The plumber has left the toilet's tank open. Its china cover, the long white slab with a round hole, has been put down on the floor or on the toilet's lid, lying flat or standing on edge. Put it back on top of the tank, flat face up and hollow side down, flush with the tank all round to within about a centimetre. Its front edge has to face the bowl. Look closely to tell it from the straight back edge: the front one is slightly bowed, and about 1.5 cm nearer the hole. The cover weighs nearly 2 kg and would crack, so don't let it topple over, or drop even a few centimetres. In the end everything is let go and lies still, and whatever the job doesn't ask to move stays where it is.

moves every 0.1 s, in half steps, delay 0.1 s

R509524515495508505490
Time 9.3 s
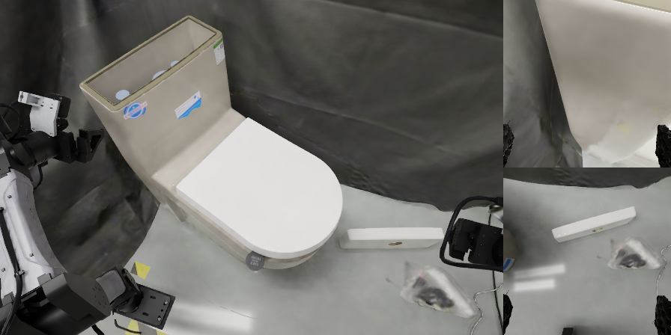C560 R606638295517586547596497471094 L409639360528553580595498468094

R519548531491516508490
R528568546486524513495
R531578554488528512500
R532574555490530510500
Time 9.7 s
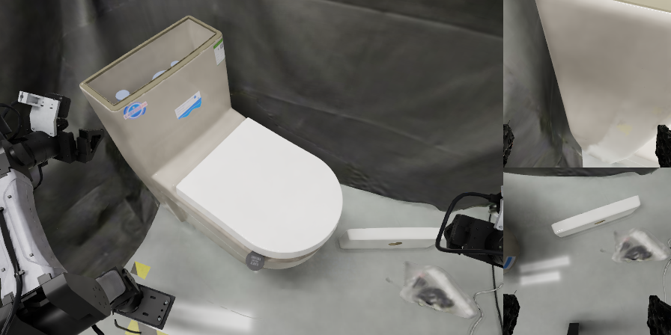C560 R609648300514591539593501464085 L409639360528553580595498468094

R531570552491532508500
R533568553493534505500
R531574552492534503500
R531576550492536503500
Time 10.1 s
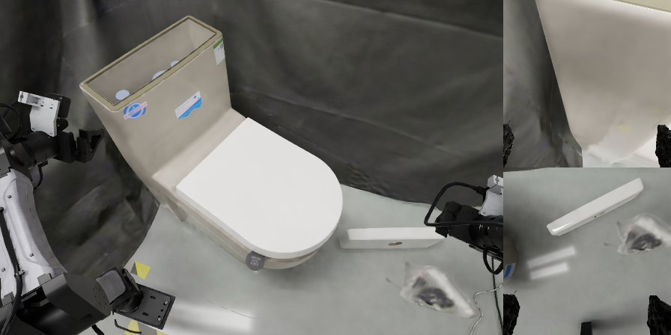C560 R613659307514594531587503451085 L409639360528553580595498468094

R530578548492536503500
R530578546492536503500
R528580544492536503500
R525582542492536501500
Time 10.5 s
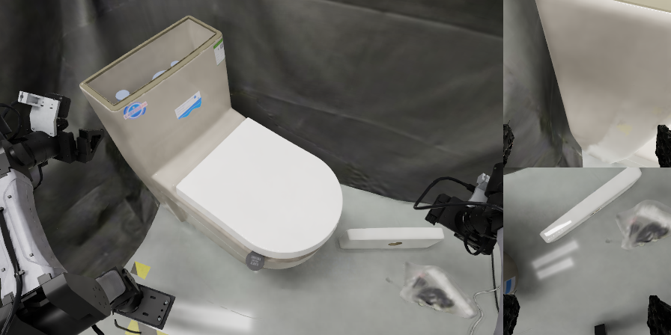C560 R616672314515596524578504438085 L409639360528553580595498468094

R523584541492536501500
R523586539492536501500
R522588537494536501500
R520590535494536501500
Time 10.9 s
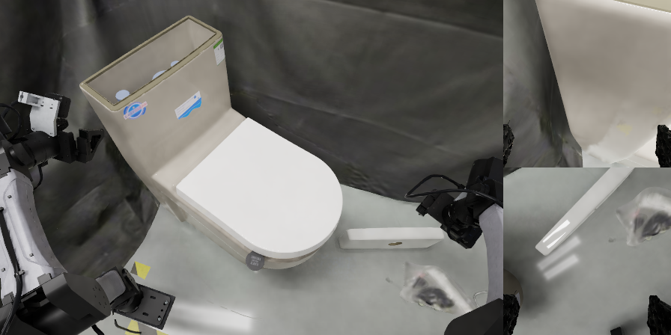C560 R620685320515597518568503426085 L409639360528553580595498468094

R520590533494536499500
R518590532494536499500
R517592530494536499500
R517592528496536499500
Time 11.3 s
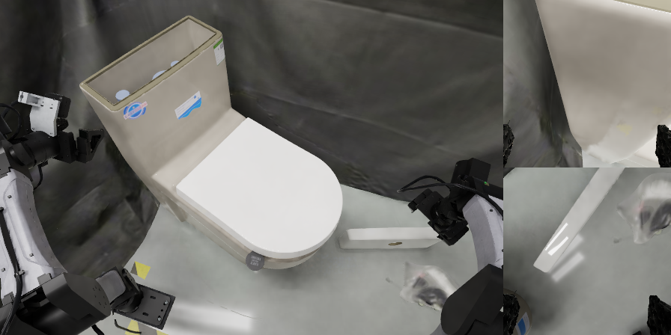C560 R622699325515598512555502417085 L409639360528553580595498468094

R517592528495536497500
R517590528497536496500
R515590528497536496500
R517588528499538496500
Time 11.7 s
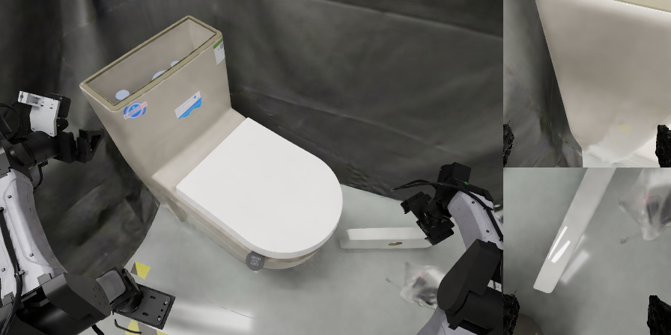C560 R624714328515599507541501409085 L409639360528553580595498468094

R517586530499538494500
R520584533501536494500
R518582533503536491500
R517580530503534491500
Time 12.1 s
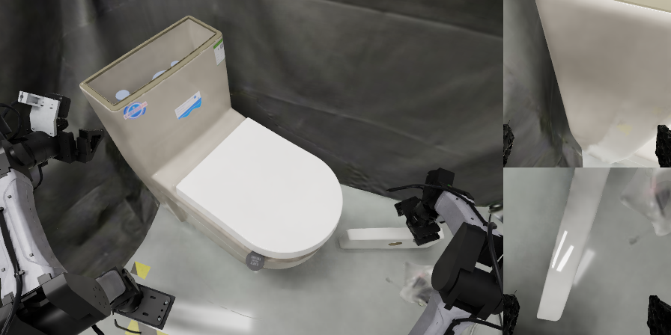C560 R626729332515599504525500403085 L409639360528553580595498468094

R514570524503532491500
R514558522503528491500
R512548520503524491500
R511538516501520494500
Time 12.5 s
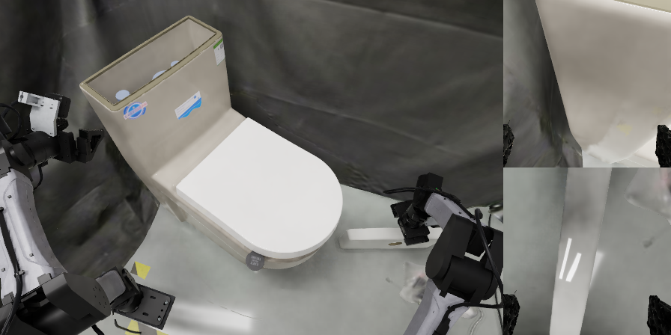C560 R627739334517599503512501401085 L409639360528553580595498468094

R508534513499516494500
R506530509499512494500
R505528505497512494500
R503526504497510494500
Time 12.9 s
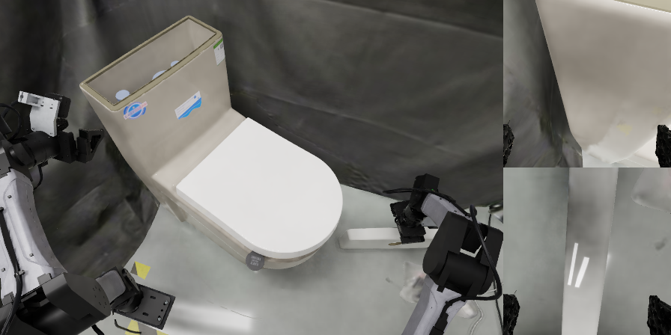C560 R628743336517598504506503400085 L409639360528553580595498468094

R503528504495510495500
R502528502495508495500
R502524502495508495500
R502518500495506495500
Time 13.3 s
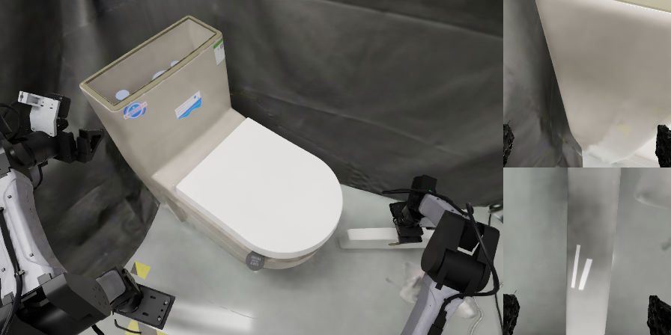C560 R628746337518598504503504400085 L409639360528553580595498468094

R502512500495504495500
R502508500495502495500
R502508498495502495500
R500510498495502495500
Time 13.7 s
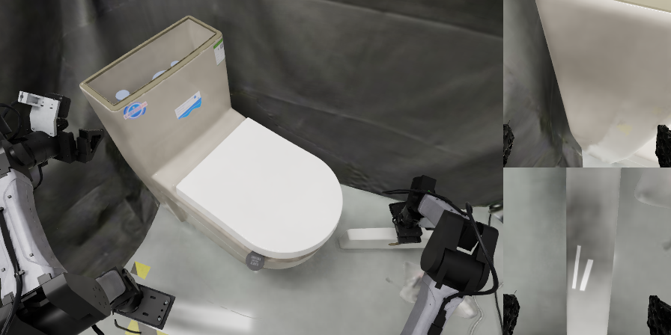C560 R628746337518598504502504400085 L409639360528553580595498468094

R499508496495502497500
R499508496
R501504496
hold
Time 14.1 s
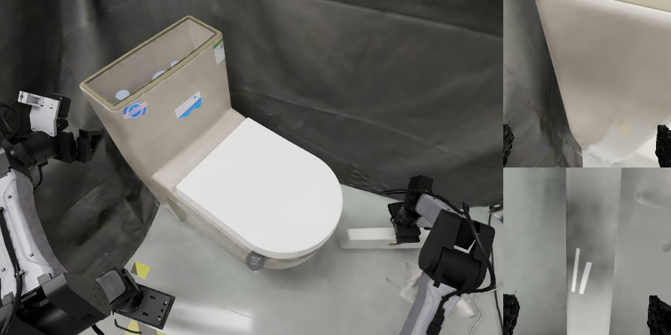C560 R628747337520598503501503400085 L409639360528553580595498468094

hold
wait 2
R503520495
R507540493500502500500
R507538493
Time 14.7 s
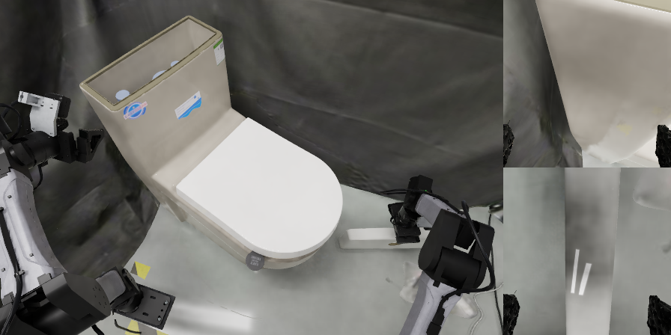C560 R628749336520598502501501400085 L409639360528553580595498468094

R511540494
R514536500
R514536502
R512528502
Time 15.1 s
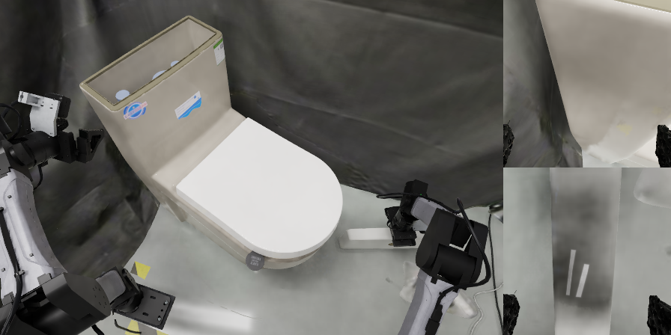C560 R628756336520598501501501400085 L409639360528553580595498468094

R515520504
R517514505
R519514507
R518518501
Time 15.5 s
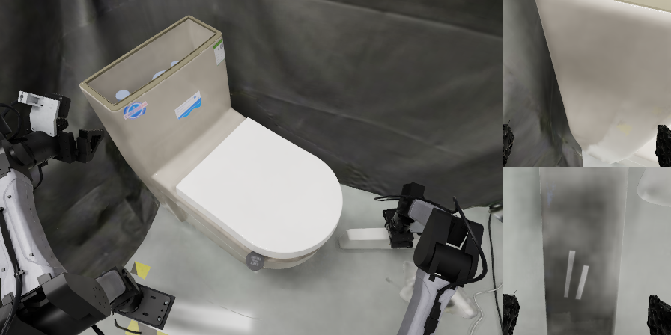C560 R628759336520598501501501400085 L409639360528553580595498468094

R516518499
R516520499
R514516502
R514508502
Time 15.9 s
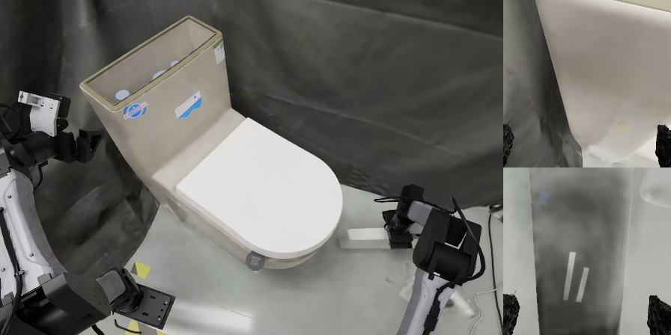C560 R629762336520598501501501400085 L409639360528553580595498468094

R512502500
R512500500
R512500500
R512500498
R510500498
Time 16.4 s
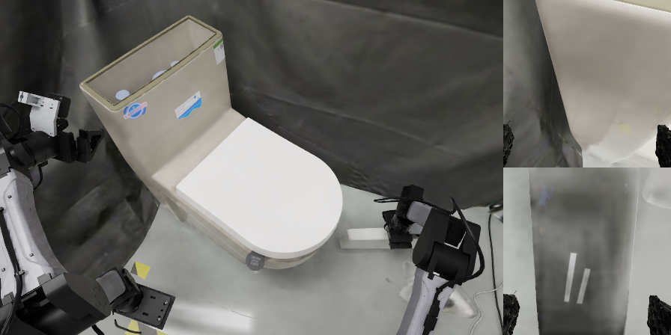C560 R630763336520598502500502400085 L409639360528553580595498468094

R506500499
hold
hold
hold
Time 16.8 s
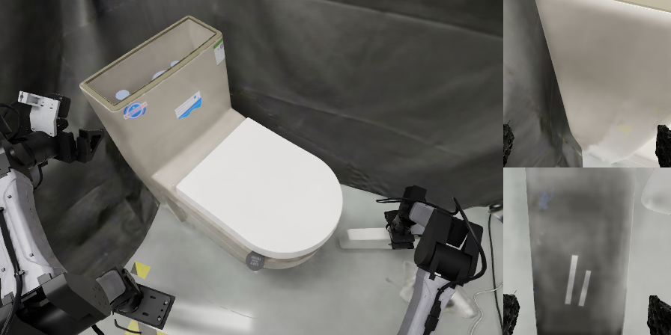C560 R631762336521598502500502400085 L409639360528553580595498468094

hold
hold
hold
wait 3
R498500498498500500460
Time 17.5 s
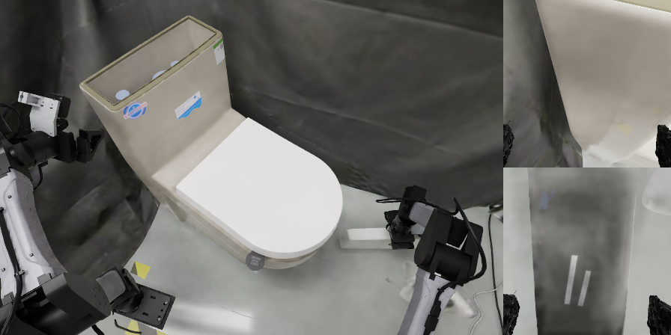C560 R631762336521598502501502400085 L409639360528553580595498468094

R498500498498500500460
R498500500500500500460
R500500500500500500460
R500500500500500500463
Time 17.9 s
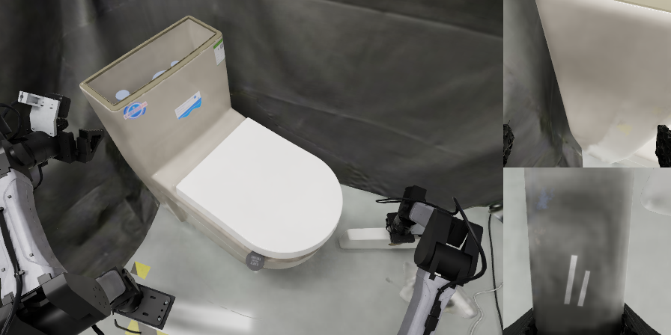C560 R631762336521598502501502400039 L409639360528553580595498468094

R500500500500500500463
R500500500500500500463
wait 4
R500480502
R500458502
R503424504
R505392503502500498490
R498360498497486494490
R493328497492474491490
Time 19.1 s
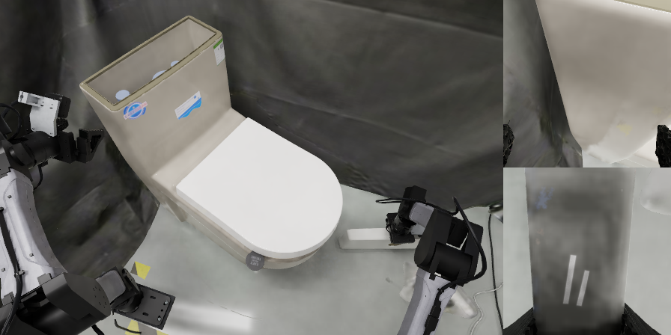C560 R630762334520598500501500400038 L409639360528553580595498468094

R501332506496476489490
R513336530504482487490
R528342556517490481490
R536346571523494480490
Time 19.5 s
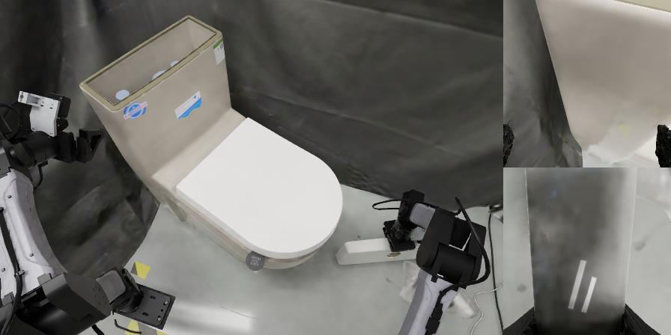C560 R626760326515598489510488401038 L409639360528553580595498468094

R536348571525496478490
R536348571525496478490
R538350571525496480490
R538360567525498480490
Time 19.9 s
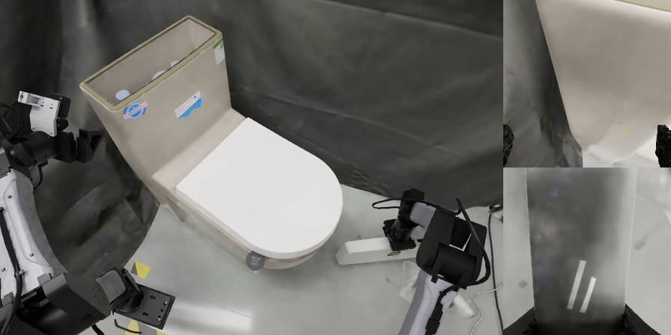C560 R625757327515598491512489401038 L409639360528553580595498468094

R541376560523500480490
R532376547517486479490
R521376531508472478490
R505378517501460480490
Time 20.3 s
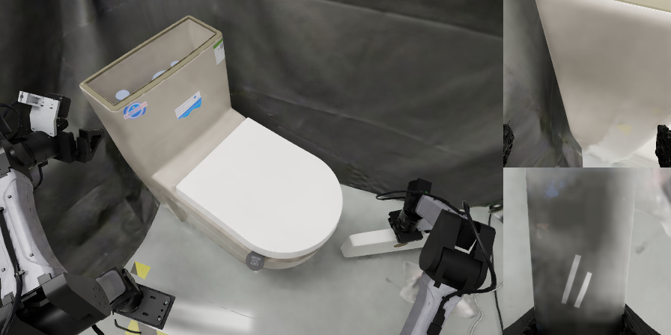C560 R628746331520598495515492401038 L409639360528553580595498468094

R493386505495452483490
R485396496491448483490
R484406487487448484490
R484410480485448482490
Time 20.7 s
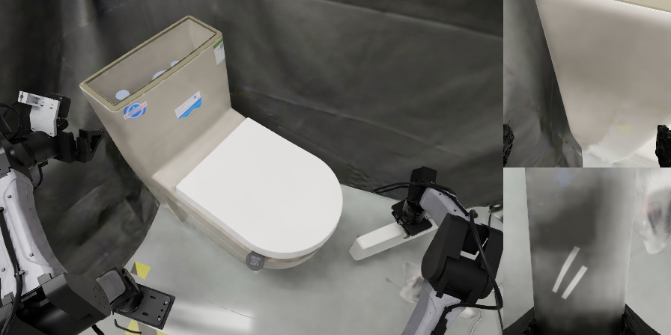C560 R625729333527596497540486409038 L409639360528553580595498468094

R491410481486450480490
R495406485488450476490
R498400488491450473490
R499398492493450471490
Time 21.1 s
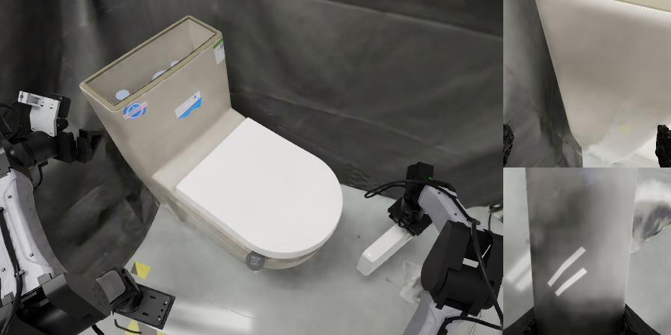C560 R620719329531595496561477424038 L409639360528553580595498468094

R499398494495450468490
R499398494494452466490
R499402492494452465490
R499402492494454463490
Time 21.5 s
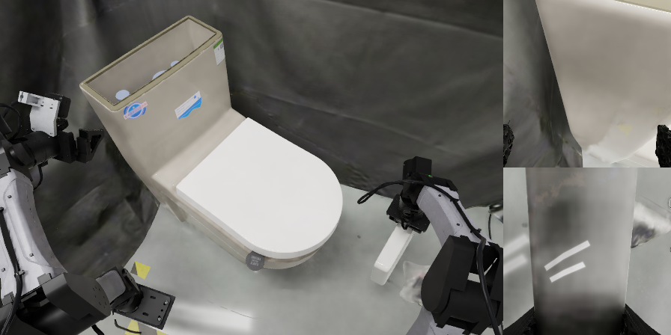C560 R615706327538593500577469444038 L409639360528553580595498468094

R499404492495454458490
R501402496499456456490
R504400499500456451490
R509396505503460449490
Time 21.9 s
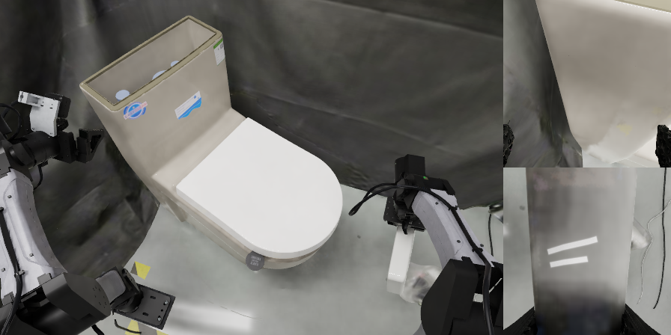C560 R608695323544590505586460468038 L409639360528553580595498468094

R512394508507462444490
R510392510510464439490
R508390513514466437490
R505386515518466436490
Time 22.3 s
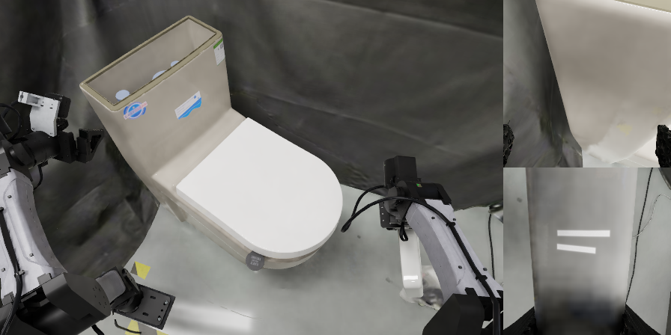C560 R602685321552584514585448492038 L409639360528553580595498468094

R503382520521468434490
R500380524529470432490
R497376529535474431490
R492372534543476432490
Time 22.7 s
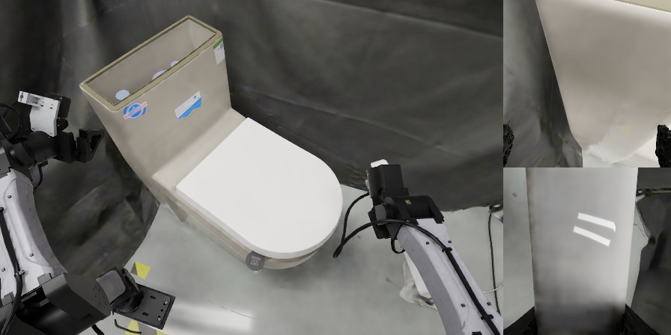C560 R593676317558577527576437515038 L409639360528553580595498468094

R485366543551478432490
R476360549560480437490
R467356554569482442490
R463356555576484447490
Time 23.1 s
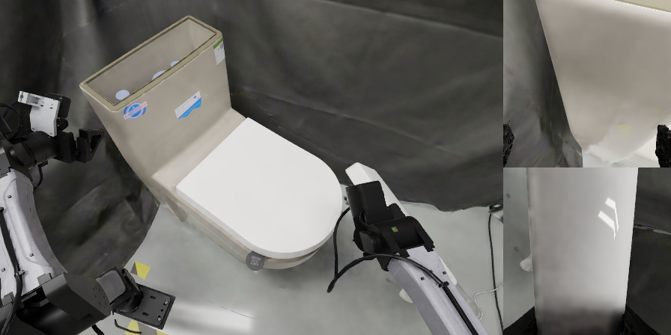C560 R583668314560567544559426533038 L409639360528553580595498468094

R458358554579488454490
R474366551579500462490
R470366548580502470490
R458372542581500474490
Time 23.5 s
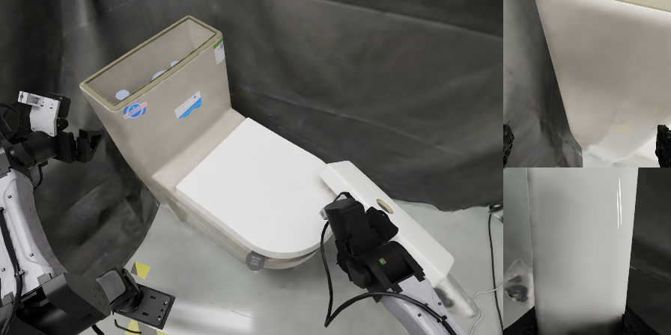C560 R573662315555556562541417538038 L409639360528553580595498468094

R458378538580502480490
R445380534577498487490
R434384529576496491490
R438388527574500496490
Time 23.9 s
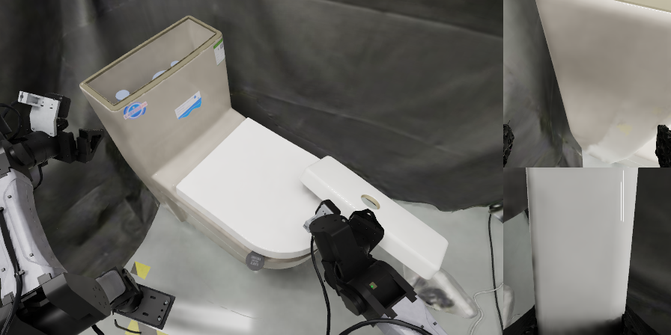C560 R562659314547545576525411537038 L409639360528553580595498468094

R437386521575500501490
R437384513576502505490
R442384508577506509490
R439386500575506514490
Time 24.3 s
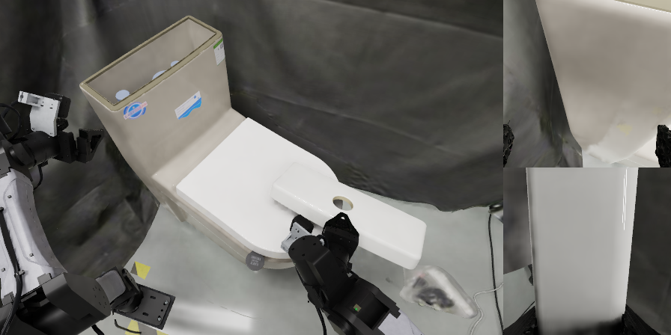C560 R551660312536539585511408538038 L409639360528553580595498468094

R432390495574504516490
R427392490572502518490
R415398480570496521490
R402404472569490523490
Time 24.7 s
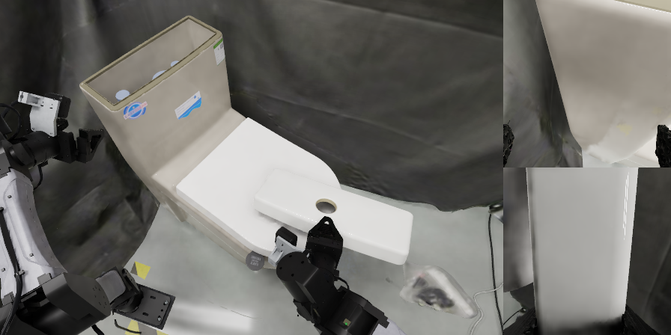C560 R542659310528532591498406534038 L409639360528553580595498468094

R388410464567486525490
R377418456565480527490
R388418460564484530490
R381424453562480532490
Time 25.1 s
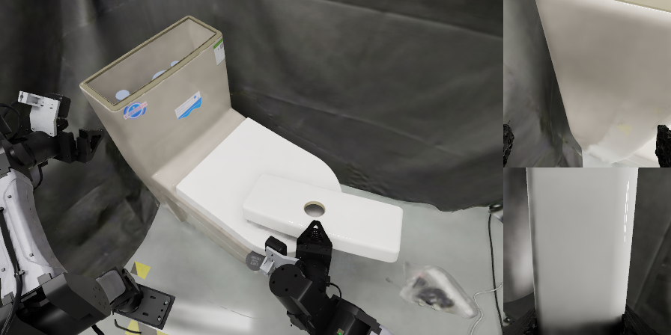C560 R536659308522528593490405531038 L409639360528553580595498468094

R376430448561478534490
R384430453559482537490
R380434449559480539490
R386434452557482539490
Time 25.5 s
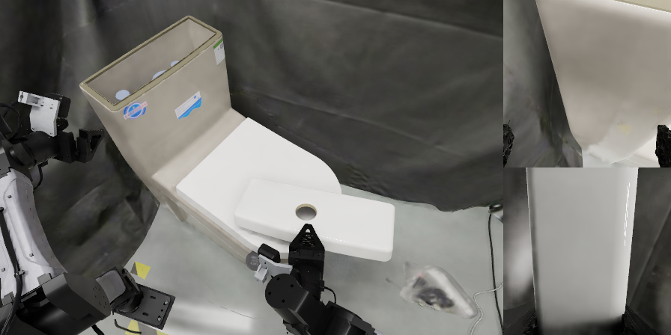C560 R533659307517526595486405528038 L409639360528553580595498468094

R382436449556482541490
R382440447556480543490
R379442445554480544490
R379444445554480546490
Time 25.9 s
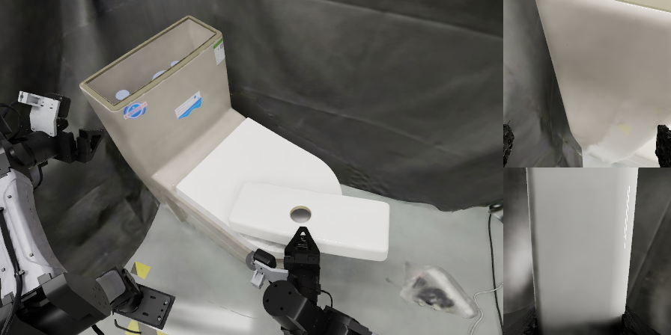C560 R530659306514524596483405527038 L409639360528553580595498468094

R379446445552480546490
R377448444552478546490
R375450442553478548490
R379450443551478548490
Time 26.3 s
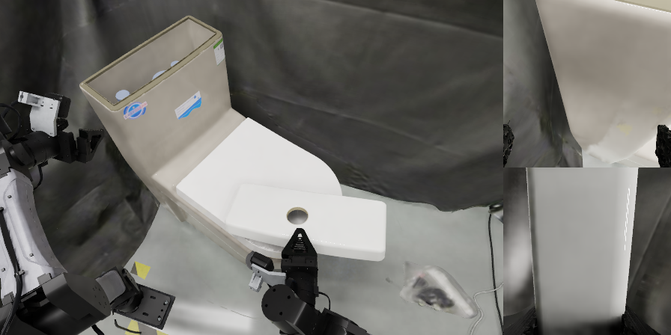C560 R529659305513523596481405525038 L409639360528553580595498468094

R377450442551478548490
R381450443551478548490
R383450445549480551490
R387448446549480551490
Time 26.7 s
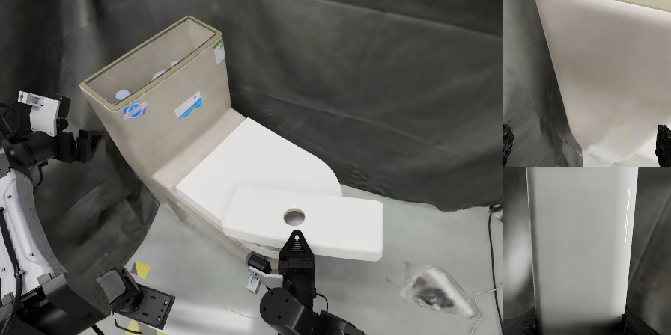C560 R527659304511522597480405524038 L409639360528553580595498468094

R390448448549482551490
R394448449547482551490
R396448451547484551490
R401448452547484551490
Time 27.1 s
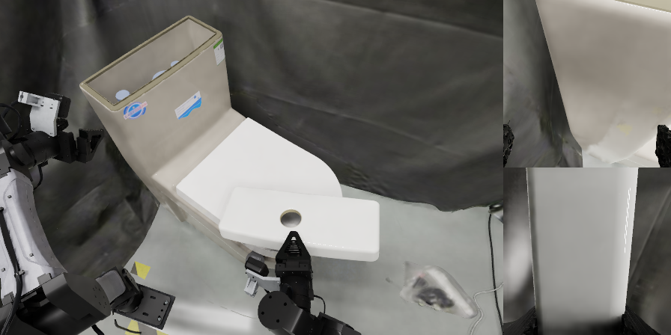C560 R525660303509521597479405523038 L409639360528553580595498469094

R405446453545486551490
R407446455546486553490
R411446456546488553490
R416446457544488553490
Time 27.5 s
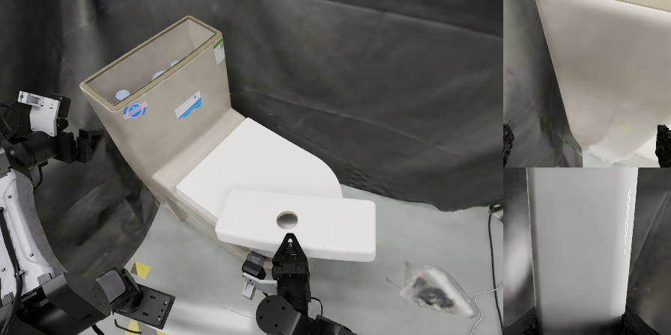C560 R524660303507520598478405521038 L409639360528553580595498469094

R418444461544490553490
R423444462542492554490
R427444464542492554490
R431442465540494556490
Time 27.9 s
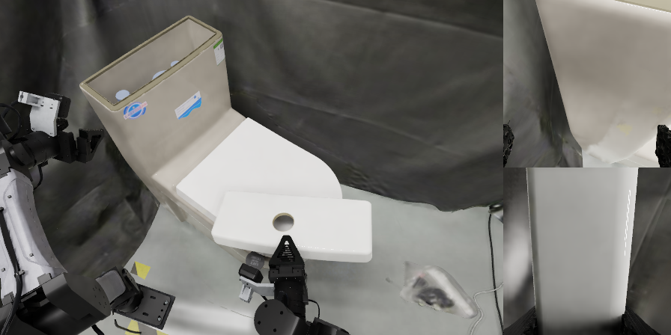C560 R522660302505519598477405520038 L409639360528553580595498469094

R434442469540494556490
R438442470538496556490
R443440473538498556490
R447440476536498557490
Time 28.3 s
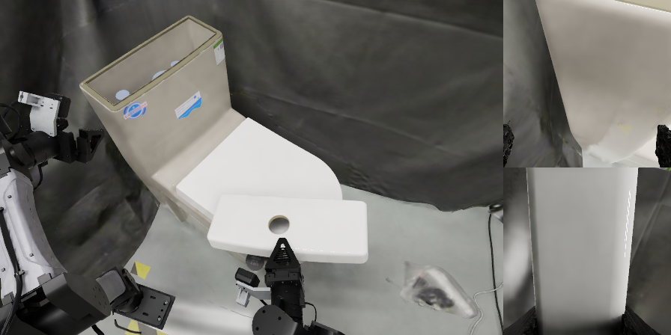C560 R520661300503518598476405518038 L409639360528553580595498469094

R452440480536500557490
R457438483534502559490
R463438486534504559490
R468436489532504559490
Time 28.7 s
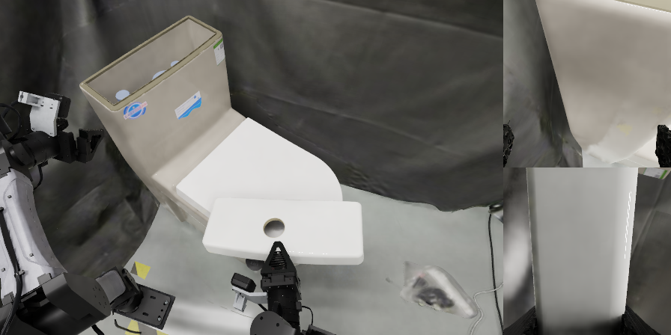C560 R517661299500516599475404516038 L409639360528553580595498469094

R472436493532506559490
R477436496530508560490
R482434499528510560490
R486434502529512562490
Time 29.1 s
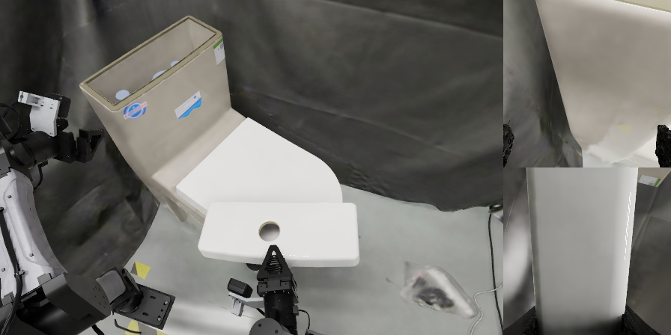C560 R515661297497515599474404513038 L409639360528553580595498469094

R491434506527512562490
R493434509527514562490
R496432511527514562490
R496432511527514562490
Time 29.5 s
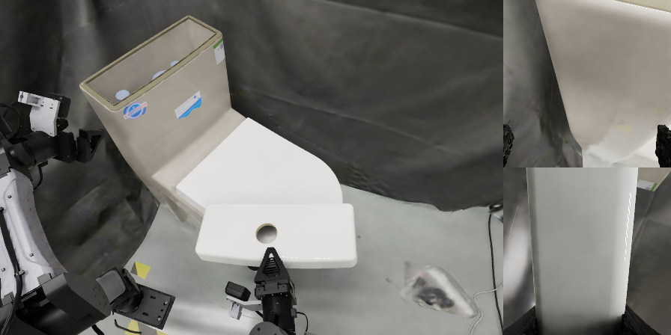C560 R514661296496514599473405512038 L409639360528553580595498469094

R498432511528516568490
R497430509528514572490
R499428506529512576490
R499424506529510578490
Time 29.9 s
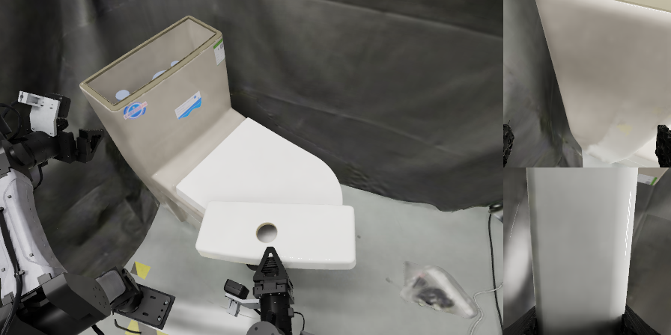C560 R514663297499512599475404511038 L409639360528553580595498469094

R499422504530508582490
R499422504531506586490
R500422502531506588490
R500426502531506588490
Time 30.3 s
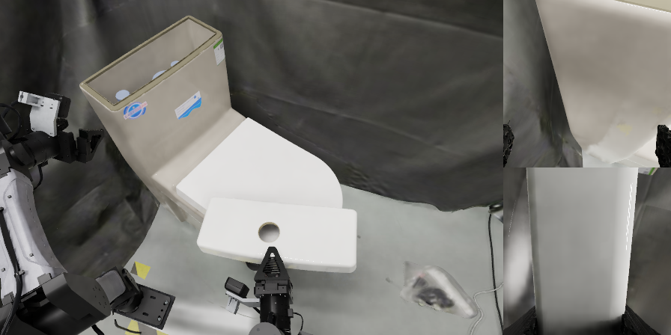C560 R515663297503507600481402508038 L409639360528553580595498469094

R502434500531504586490
R504440499531502586490
R502448498530500580490
R500452498527498575490
